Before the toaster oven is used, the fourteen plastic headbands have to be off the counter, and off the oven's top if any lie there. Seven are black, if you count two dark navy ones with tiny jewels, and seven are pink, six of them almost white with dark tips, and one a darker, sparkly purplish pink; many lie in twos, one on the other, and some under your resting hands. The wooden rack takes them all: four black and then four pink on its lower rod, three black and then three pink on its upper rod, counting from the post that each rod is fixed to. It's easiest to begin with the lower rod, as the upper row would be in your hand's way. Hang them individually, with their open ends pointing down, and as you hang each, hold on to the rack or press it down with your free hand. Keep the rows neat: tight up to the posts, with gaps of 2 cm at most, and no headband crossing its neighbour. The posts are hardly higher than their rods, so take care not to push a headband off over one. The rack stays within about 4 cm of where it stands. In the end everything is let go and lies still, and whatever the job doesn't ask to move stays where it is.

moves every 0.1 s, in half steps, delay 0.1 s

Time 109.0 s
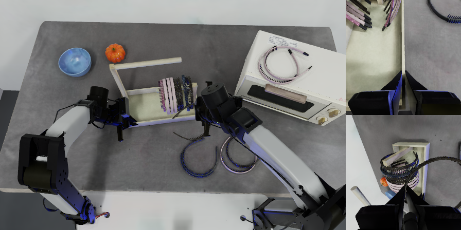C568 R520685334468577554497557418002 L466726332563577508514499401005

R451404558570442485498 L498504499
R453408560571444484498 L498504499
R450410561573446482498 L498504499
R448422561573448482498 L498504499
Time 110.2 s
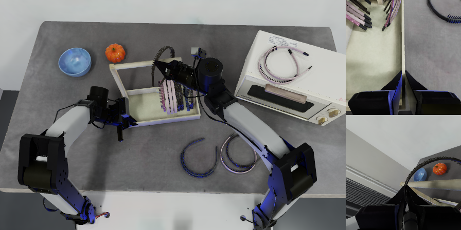C568 R486660357413509549537578550003 L466726332563577508514499401005

R416538449567448495498 L498504499
R420540454567448495498 L498504499
R426540463567448495498 L498504499
R440538472562454497498 L498504499
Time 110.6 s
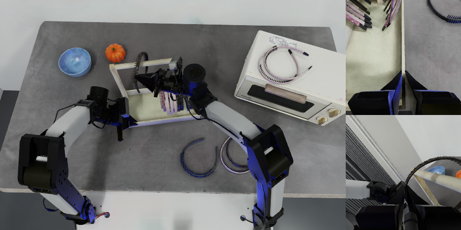C568 R470669350402500519517553583003 L466726332563577508514499401005

R451540475555458499498 L498504499
R468530483542470501498 L498504499
R481520487531480502498 L498504499
R491508491518490504498 L498504499
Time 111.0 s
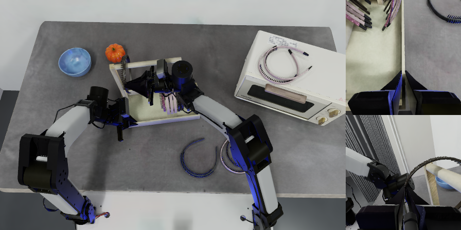C568 R462676346400500496496529596003 L466726332563577508514499401005

R496504494509494503498 L498504499
R497504497506496502498 L498504499
R497504497506498502498 L498504499
R498504499 L498504499
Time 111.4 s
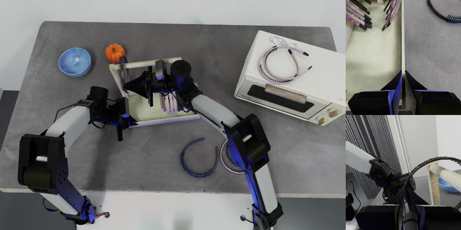C568 R461676346400499493493525597003 L466726332563577508514499401005

R498504499 L498504499
R499504497 L498504499
L498504499
L498504499
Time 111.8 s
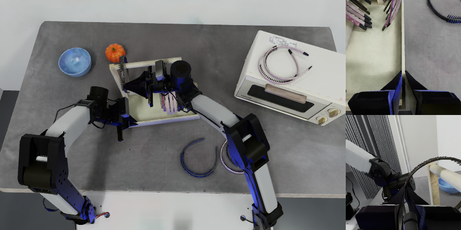C568 R461676346400498493493523597003 L466726332563577508514499401005

L498504499
L498504499
L498504499
L498504499
L498504499
R491506497 L498504499
R483512494 L498504499
R477514494 L498504499
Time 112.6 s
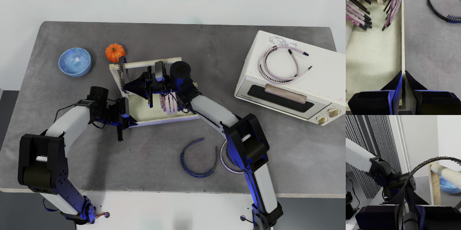C568 R461678345400499492492523597003 L466726332563577508514499401005

R477510494 L498504499
R487502500502500501528 L498504499
R495500503500500500528 L498504499
R499500504500500500520 L498504499
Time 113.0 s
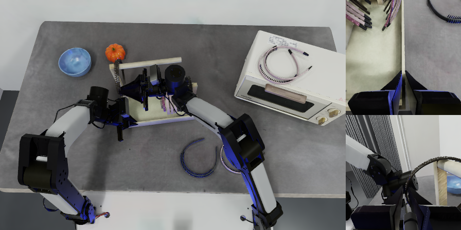C568 R457680343400498492491522597017 L466726332563577508514499401005

L498504499
L498504499
L498504499
L498504499
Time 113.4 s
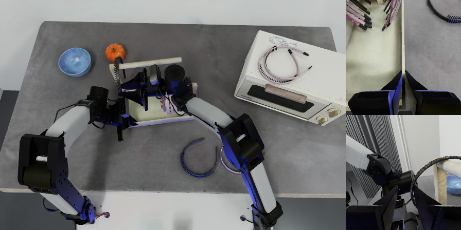C568 R457680344400498492491522597029 L466726332563577508514499401005

R509500503 L498504499
R520500504 L498504499
R536500506 L498504499
R547494505 L498504499
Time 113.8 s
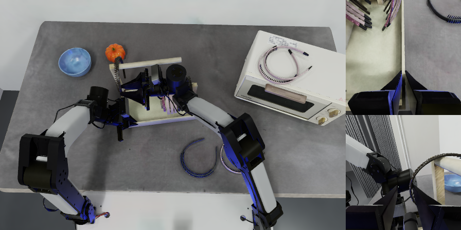C568 R459681344400499492492523597029 L466726332563577508514499401005

R558490492508502496500 L498504499
R564490479512506489500 L498504499
R562492453522506478500 L498504499
R559500437527504469500 L498504499
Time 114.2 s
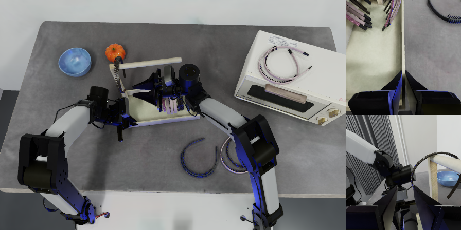C568 R470680342400504494495520598029 L466726332563577508514499401005

R561518425530502460500 L498504499
R565534418532502456500 L498504499
R574550417532498448500 L498504499
R582556420532494443500 L498504499
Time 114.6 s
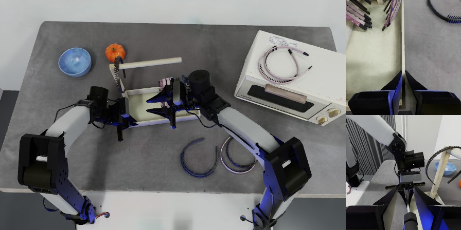C568 R482682328404529498498502600029 L466726332563577508514499401005

R591562423531492439500 L498504499
R596562420530488436500 L498504499
R598558421528484434500 L498504499
R602556422527482433500 L498504499
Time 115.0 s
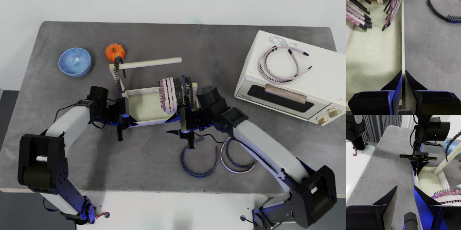C568 R499691314422563502490484598029 L466726332563577508514499401005

R604554423525478432500 L498504499
R606550424522476434500 L498504499
R609546427520474435500
R610544429518472434500
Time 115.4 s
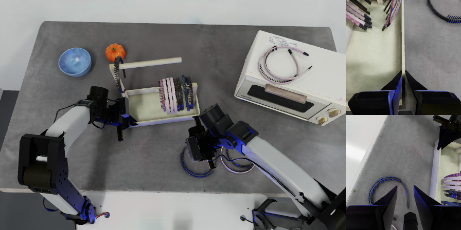C568 R517701299454589505468478592029 L466726332563577508514499401005

R602540441516474440500
R594538451514474446500
R562544472510482463500
R536550487505490478500
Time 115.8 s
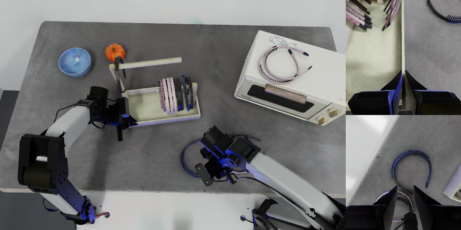C568 R535708289487599509446486583029 L466726332563577508514499401005

R513542498503496492500
R501532503
R497516501
R500506500 L498504499
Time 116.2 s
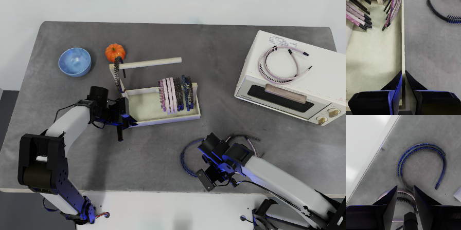C568 R537716289494599510442489581029 L466726332563577508514499401005

hold
hold
hold
hold
hold
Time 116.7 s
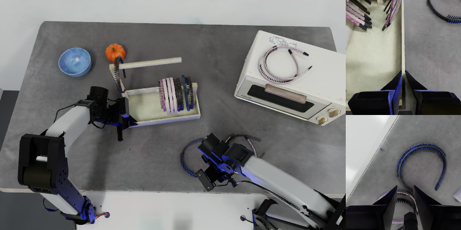C568 R537717289493599510442488581029 L466726332563577508514499401005

hold
hold
hold
R500508494
R497516489501502498500
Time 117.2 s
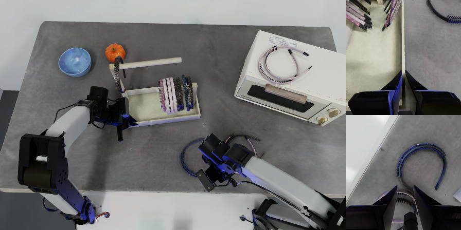C568 R538717288493599510442488581029 L466726332563577508514499401005

R494540485
R490560486501504498500
R489560494
R488550504
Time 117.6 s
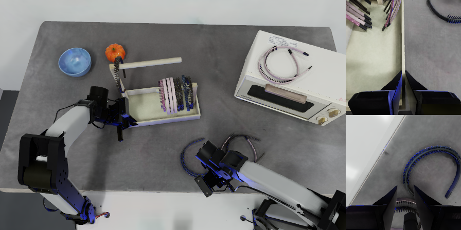C568 R538725285496600509442490581029 L466726332564577508514499401005

R491534508
R494524506
R494510504501502503470
R497504503501502503470
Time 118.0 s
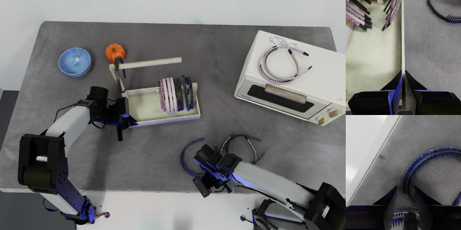C568 R537731285496599510443490581029 L466726332564577508514499401005

R497500501501502503483
R497502501499500502489
R497502501500500500489
R498500499500500500489
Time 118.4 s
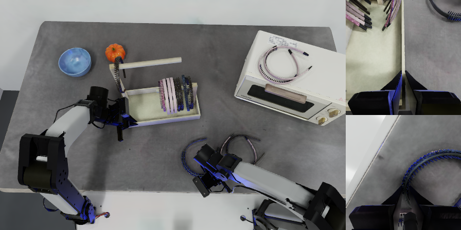C568 R537732286495599510443489582011 L466726332564577508514499401005

R498492499
R498484499
R498462499
R500444500
R500434500
R503436497
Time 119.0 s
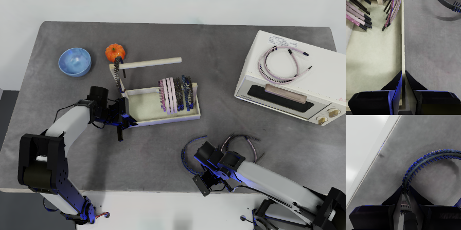C568 R536724286494599511443488581011 L466726332564577508514499401005

R504452495
R504468495
R504484495
R501492498
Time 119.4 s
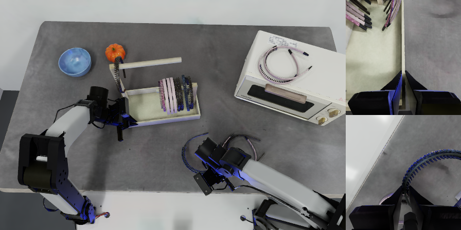C568 R536717286495599510443489582011 L466726332564577508514499401005

R498496499
R498496499
R498496499
R498496499
hold
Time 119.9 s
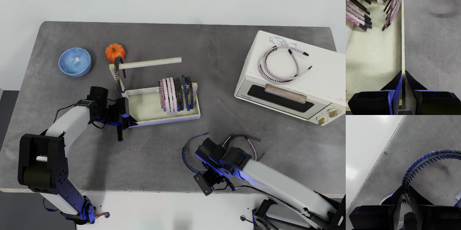C568 R537716286495599510443489582011 L466726332564577508514499401005

hold
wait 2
R494494504500504506490
R489490509498508512490
R475474525497520528490
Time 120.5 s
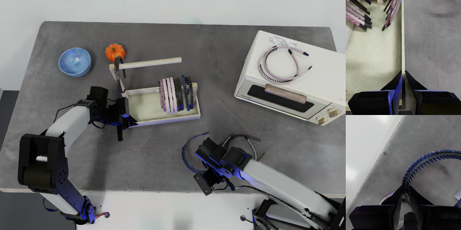C568 R536715286495599510444489582011 L466726332564577508514499401005

R461462535495528540490
R448440554496536558490
R442426565494540568490
R439414576494540574490
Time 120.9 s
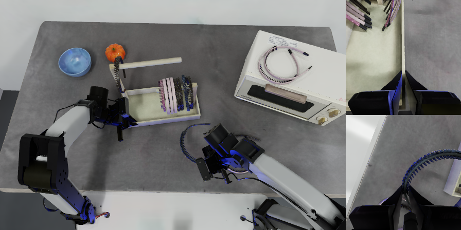C568 R531709292474596511462480590011 L466726332564577508514499401005

R438412578494538576490
R441408582493536578490
R444402587493532578490
R449398590492528573490
